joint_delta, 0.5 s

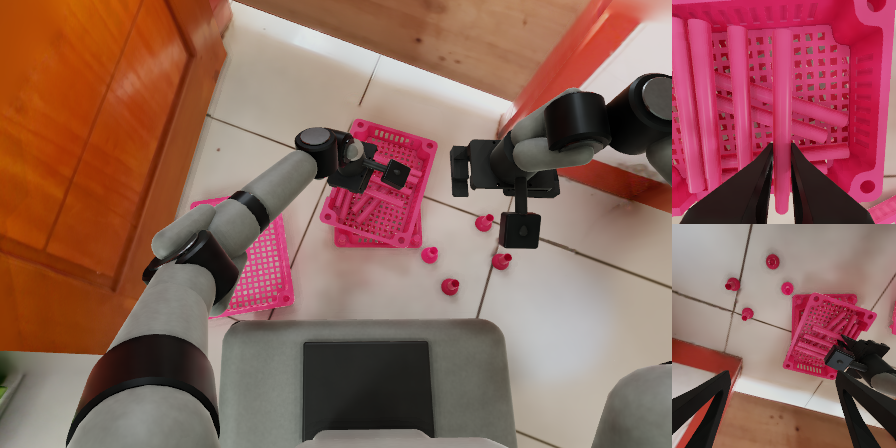R joints -33 67 -29 -126 -21 -51 -90, 361 -173 336, 2 1 -100, 2 100 1, 89. L joints -34 9 -53 -60 -32 7 -67, 469 -10 82, -13 -24 -96, -91 40 2, 15. Camera 121 57 942, 30 -2 -95, -1 -100 1

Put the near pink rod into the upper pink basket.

R500500500500500500500499 L506485510519487484512485
